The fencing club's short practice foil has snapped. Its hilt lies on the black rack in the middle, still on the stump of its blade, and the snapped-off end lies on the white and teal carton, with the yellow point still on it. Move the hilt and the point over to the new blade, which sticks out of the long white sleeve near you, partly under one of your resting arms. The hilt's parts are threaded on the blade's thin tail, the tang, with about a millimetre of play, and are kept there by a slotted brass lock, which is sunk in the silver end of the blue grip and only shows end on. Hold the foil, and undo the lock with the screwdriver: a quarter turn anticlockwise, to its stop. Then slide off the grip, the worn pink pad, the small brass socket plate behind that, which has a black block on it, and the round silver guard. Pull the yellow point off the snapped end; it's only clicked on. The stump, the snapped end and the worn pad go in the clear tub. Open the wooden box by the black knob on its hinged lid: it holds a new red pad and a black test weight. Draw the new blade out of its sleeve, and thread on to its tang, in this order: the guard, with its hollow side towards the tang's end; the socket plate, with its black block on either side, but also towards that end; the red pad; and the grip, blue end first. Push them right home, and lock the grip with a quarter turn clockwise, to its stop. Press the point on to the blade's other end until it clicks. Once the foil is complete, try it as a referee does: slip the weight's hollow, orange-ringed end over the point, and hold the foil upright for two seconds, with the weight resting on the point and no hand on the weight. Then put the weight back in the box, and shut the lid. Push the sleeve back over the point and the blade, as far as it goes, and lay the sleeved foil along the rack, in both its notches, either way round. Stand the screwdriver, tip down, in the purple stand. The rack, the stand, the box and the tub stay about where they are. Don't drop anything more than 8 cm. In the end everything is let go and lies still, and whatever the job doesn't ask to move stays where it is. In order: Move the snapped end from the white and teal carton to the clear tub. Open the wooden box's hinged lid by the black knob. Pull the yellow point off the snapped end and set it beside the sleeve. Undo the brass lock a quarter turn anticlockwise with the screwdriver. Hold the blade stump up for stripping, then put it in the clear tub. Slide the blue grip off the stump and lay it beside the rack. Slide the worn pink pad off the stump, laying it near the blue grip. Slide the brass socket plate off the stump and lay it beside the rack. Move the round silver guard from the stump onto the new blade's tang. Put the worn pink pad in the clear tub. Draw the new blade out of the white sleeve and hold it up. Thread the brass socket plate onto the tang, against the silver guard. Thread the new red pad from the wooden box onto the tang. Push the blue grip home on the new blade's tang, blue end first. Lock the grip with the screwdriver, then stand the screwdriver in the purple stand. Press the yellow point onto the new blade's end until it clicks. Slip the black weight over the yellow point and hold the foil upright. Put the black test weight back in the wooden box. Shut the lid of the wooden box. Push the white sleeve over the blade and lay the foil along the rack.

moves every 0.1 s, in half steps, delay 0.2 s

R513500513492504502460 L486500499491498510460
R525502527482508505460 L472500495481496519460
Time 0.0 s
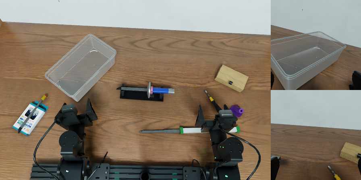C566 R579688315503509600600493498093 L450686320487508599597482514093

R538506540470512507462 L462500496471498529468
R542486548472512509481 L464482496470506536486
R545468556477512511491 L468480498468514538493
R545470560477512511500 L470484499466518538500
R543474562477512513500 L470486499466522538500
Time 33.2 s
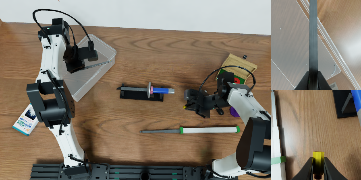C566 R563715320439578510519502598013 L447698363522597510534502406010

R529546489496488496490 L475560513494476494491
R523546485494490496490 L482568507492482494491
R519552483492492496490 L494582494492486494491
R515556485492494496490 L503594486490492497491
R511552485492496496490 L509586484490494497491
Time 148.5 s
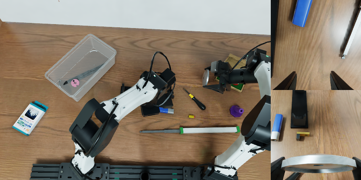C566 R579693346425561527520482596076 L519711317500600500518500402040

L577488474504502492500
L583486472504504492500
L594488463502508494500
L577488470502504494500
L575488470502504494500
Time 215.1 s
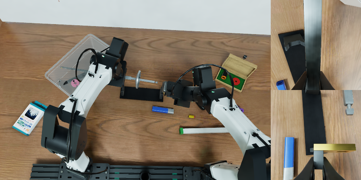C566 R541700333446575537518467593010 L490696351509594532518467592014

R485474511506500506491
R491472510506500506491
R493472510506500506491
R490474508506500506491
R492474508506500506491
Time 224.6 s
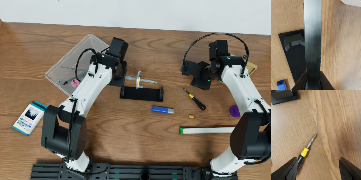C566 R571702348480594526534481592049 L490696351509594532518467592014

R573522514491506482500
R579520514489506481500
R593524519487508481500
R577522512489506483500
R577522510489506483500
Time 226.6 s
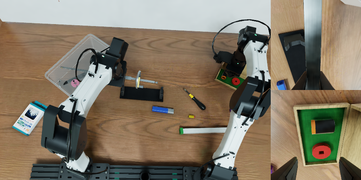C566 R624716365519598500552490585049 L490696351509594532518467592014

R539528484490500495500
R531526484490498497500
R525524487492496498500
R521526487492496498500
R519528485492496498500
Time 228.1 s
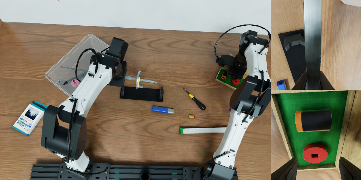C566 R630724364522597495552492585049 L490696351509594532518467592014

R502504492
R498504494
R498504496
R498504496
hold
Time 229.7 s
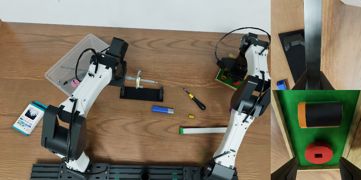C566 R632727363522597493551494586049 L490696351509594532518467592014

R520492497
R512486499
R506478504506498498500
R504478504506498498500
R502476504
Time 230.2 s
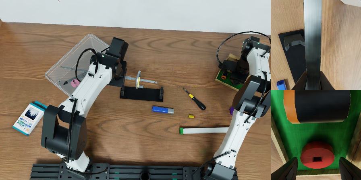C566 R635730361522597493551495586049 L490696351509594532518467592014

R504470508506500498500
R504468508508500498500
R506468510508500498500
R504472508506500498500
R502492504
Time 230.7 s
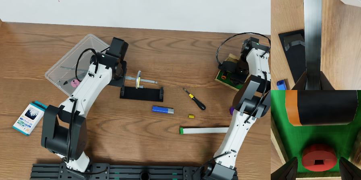C566 R635730361522597493551495586049 L490696351509594532518467592014

R500510500498500502500
R498518496
R498524496494500502500
R498530494494500502500
R498534494492500504500
R496536492492500504500
R498534494494500502500
R498534496494500502500
R496534492492500504500
R496534494492500504500
R496534494492500504500
R498534496494500502500
R498528496
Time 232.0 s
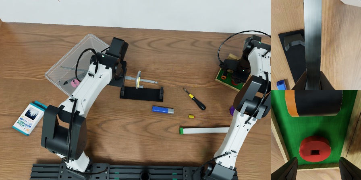C566 R636728361523597495551493586049 L490696351509594532518467592014

R498518496
R498508498
R498506500
hold
hold
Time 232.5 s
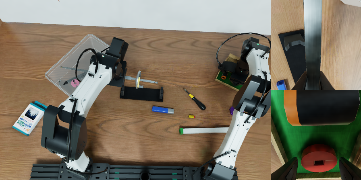C566 R635732361522597492551495586049 L490696351509594532518467592014

hold
hold
hold
R500500500500500500476
R500500500500500500476
R500500500500500500487
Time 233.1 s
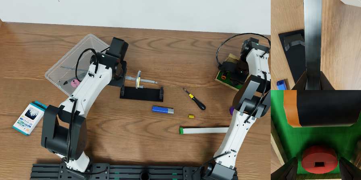C566 R635732360522597492551496586044 L490696351509594532518467592014

R500500500500500500487
R500500500500500500487
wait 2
R500480504504500500490
R502462508508500498490
R504450510510500496490
R505440514514500495490
R507416518516500493490
R507392520518500493490
R483370511518496501490
R458360496518492509490
R433376491525486521490
R413400490532482530490
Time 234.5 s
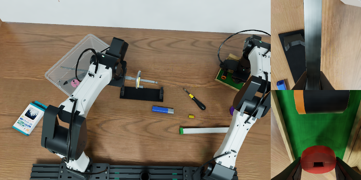C566 R635725360521597492551496586038 L490696351509594532518467592014

R421436492523482529490
R411456490522480533490
R403464487524478537490
R417460488520482531490
R411446490524482533490
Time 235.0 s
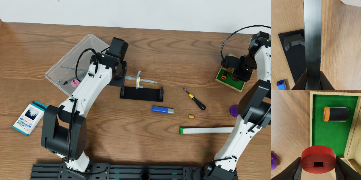C566 R624715357507600505546493589038 L490696351509594532518467592014

R405444491528480535490
R417452488523482529490
R411450488526480533490
R403450487528480537490
R417454486524482531490
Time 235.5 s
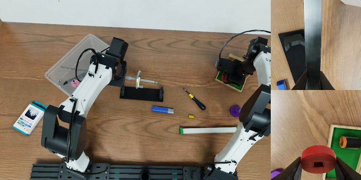C566 R612712354488598514540492591038 L490696351509594532518467592014

R409450486526482535490
R403448485528480539490
R417452484522482533490
R411448484526480535490
R403448483528480537490
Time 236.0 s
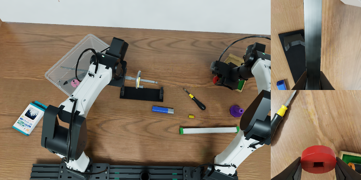C566 R599710351468592522534489593038 L490696351509594532518467592014

R415452482524482531490
R409448481524482535490
R405446479528480539490
R419452478522484533490
R413448476524482537490
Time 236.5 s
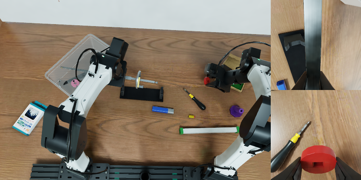C566 R586707349451582528528484595038 L490696351509594532518467592014

R407446475528480541490
R419450476522482535490
R413446472522482537490
R409444473526480541490
R422448470522484535490
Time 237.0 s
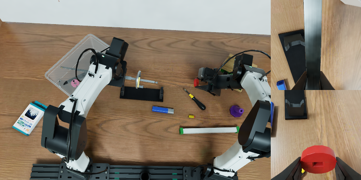C566 R573704346434568531523479595038 L490696351509594532518467592014

R416446468520482539490
R410444466522482543490
R422448466516484537490
R420446460510484542490
R422446464514484541490
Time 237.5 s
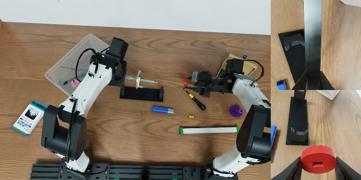C566 R560701344420551533518468593038 L490696351509594532518467592014

R426452460508484538490
R430458459498486532490
R438464467495488526490
R444468469493490522490
R452474468491492520490
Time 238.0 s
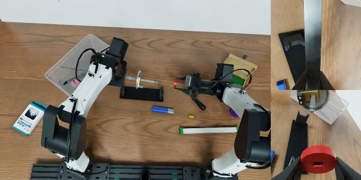C566 R547698343411533532517459590038 L490696351509594532518467592014

R462476470489492517490
R467478474489494515490
R471478479493494510490
R471482481492496508490
R473484483492496508490
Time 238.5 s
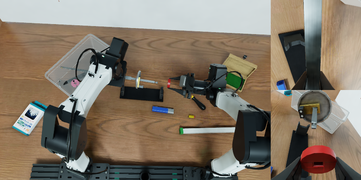C566 R541697342409527530518461590038 L490696351509594532518467592014

R473488485492498506490
R479492483492498504490
R485496483492498504490
R491496482494498502490
R491496482494498502490
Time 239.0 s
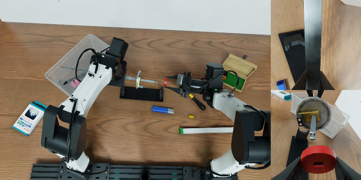C566 R537695343408525529519462590038 L490696351509594532518467592014

R491496482494498502490
R491496482
R493494486
R496490490
R498490494
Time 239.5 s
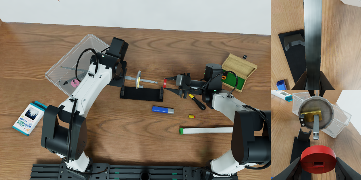C566 R537696341407525529519465592038 L490696351509594532518467592014

R498492496
hold
hold
hold
hold
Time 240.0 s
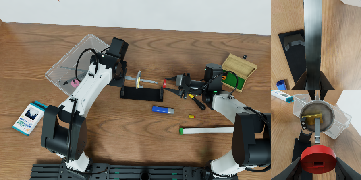C566 R536695341407525528519464592038 L490696351509594532518467592014

R490502500
R482504503
R480504505
R488506507
R492510508
R491512510
R487512511
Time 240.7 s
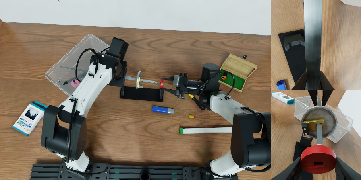C566 R533694340407523527517464592038 L490696351509594532518467592014

R485514511
R491518510496504498490
R497520510496504498490
R500520508496504498490
R500520508496504498490
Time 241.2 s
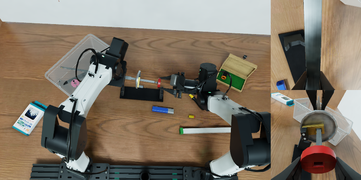C566 R530693341407523527517462591038 L490696351509594532518467593014

R500520508496504498490
R500520508
R500518506
R500514504
R500508502
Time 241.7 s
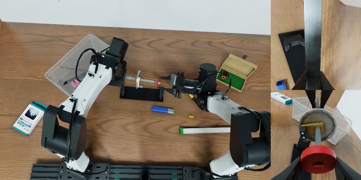C566 R530694341407523528518463591038 L490696351509594532518467593014

hold
hold
hold
hold
hold
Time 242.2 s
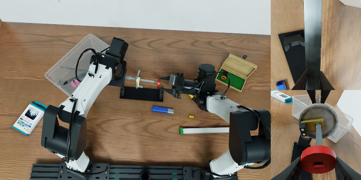C566 R530695342407524529519464591038 L490696351509594532518467593014

R496500502
R494500502
R494500500
R496498500
hold
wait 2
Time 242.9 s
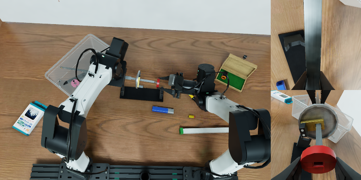C566 R530695342407524529519464591038 L490696351509594532518467593014

hold
R492498502
R488498503
R488500503
R488502503
R486502505
R488502505
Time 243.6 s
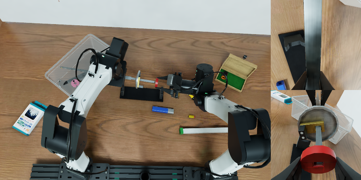C566 R528695342407524529519463591038 L490696351509594532518467592014

R494500502
hold
hold
hold
hold
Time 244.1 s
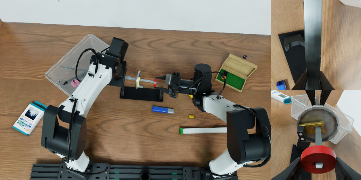C566 R527696343408524529519464591038 L490696351509594532518467592014

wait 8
R484498505
R470498507
R462498510
R462500510
R478498509
R490498506
R500498504498502500519
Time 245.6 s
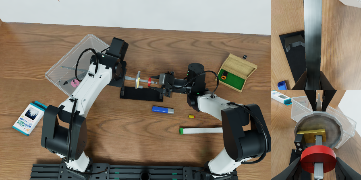C566 R520696343407524528518463591038 L490696351508594532519467592014

R502498504500502500519
R502496504500502500514
R506496508
R506496508
R506496508
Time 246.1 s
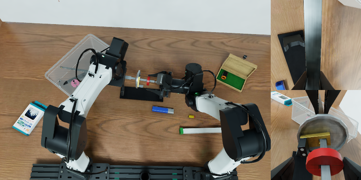C566 R519696343407525527518464592057 L490696351509594533517466592014

R524484495
R541470482
R561452471502504498500
R570436460508502496500
R562444459512498493500
R550486463507496490500
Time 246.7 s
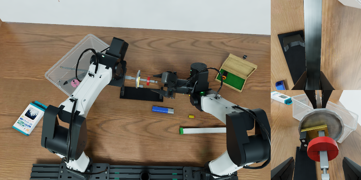C566 R525694341409529529521472594057 L490696351509594533517466592014

R542524468499494484500
R539538476497496482500
R543538480501496480500
R547548482499498476500
R547556484497500476500
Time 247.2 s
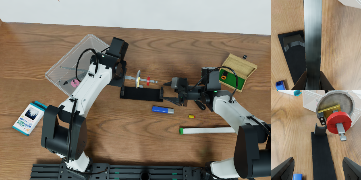C566 R535697332412540523519485597057 L490696351509594533518466592014

R547562484495500474491
R547568478491500474491
R547568476489500475495
R533570476491498476500
R519568477493496480500
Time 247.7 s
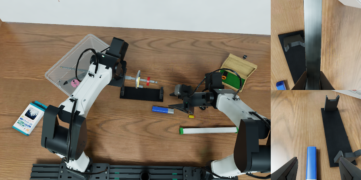C566 R544709326418555517518496598049 L490696351509594533518466592014

R509564474491496484500
R506560470491496488500
R503552470492496490500
R501540472494496494500
R495532480498496496500
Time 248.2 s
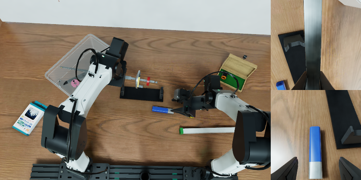C566 R547719324424564514518500598048 L490696351509594533518466592014

R489528485
R487526485
R487528485496498498500
R487528485
R487528485496498498500
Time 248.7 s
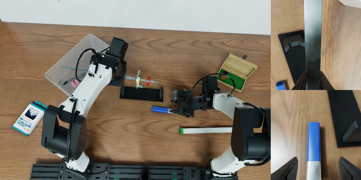C566 R547722325426565514517498598048 L490696351509594533518466592014

R491524480494498500500
R495520478494498500500
R497516476494500500500
R497514478
R497514476494498500500
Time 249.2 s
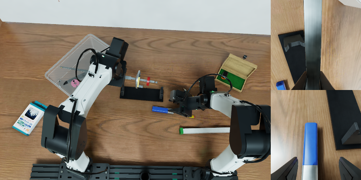C566 R545724326426565515517497598048 L490696351509594533518466592014

R497512478
R495510482
R495506488
R498504494
hold
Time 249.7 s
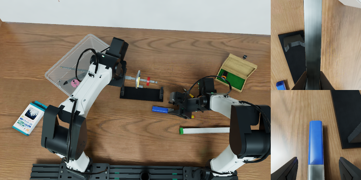C566 R545726324426566513517500599048 L490696351509594533518466592014

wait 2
R492512502
R482526503
R476536499
R476540495494502500500
R480536497492504498500
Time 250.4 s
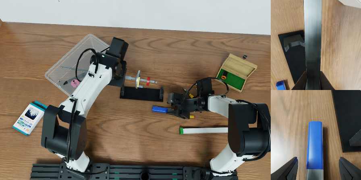C566 R543728324425565514515496599048 L490696351509594533518466592014

R484532499492504498500
R492520500492504498500
R498510498492504498500
R502504500496504498500
hold
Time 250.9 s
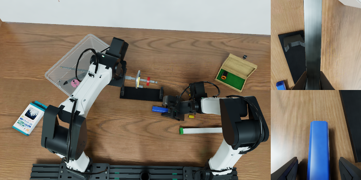C566 R539734324425565512514498599048 L490696351509594533518466592014

hold
hold
R502502502498502498461
R502502502498502498461
R502502502500502498482
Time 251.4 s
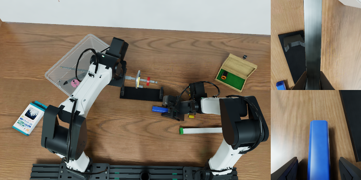C566 R539734324425565512515499599038 L490696351509594533518466592014

R502500502500502498488
R502502500500502498488
R502502500500500498488
hold
hold
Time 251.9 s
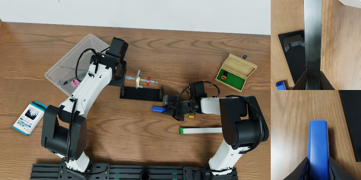C566 R539734324425566512516500599023 L490696351509594533518466592014

R501470512506500500490
R499438524512500499490
R508394532516502499490
R512356543524502503490
R525336563540502504490
R540338570552502501490
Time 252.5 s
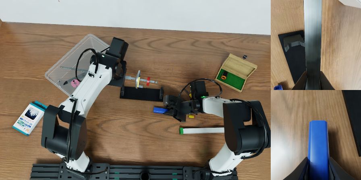C566 R540729322428569510517503598023 L490696351509594533518466592014

R556348573558502497490
R560352571560500495490
R533378560552496495490
R504402548544492496490
R486434531530492499490
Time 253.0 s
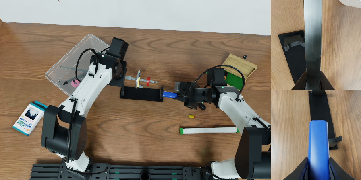C566 R549705333432567529521479596023 L490696351509594533518466592014

R479448523522494501490
R477450521518494503490
R477452519516496505490
R477452519514498505490
R477454519512498507490
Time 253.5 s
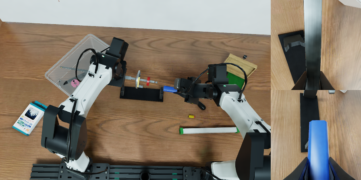C566 R548701336434567534518469594023 L490696351509594533518466592014

R483456517512498507490
R489456517512498507490
R491456514512498507490
R491456512512498507490
R491456512512498507490
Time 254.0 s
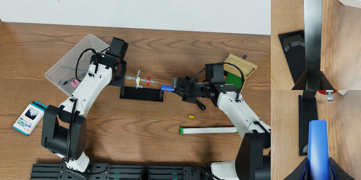C566 R546701337434566535518468593023 L490696351509594533518466592014

R491458510510496505490
R491460510510496505490
R492466508508496506490
R494480500504496506490
R496490498
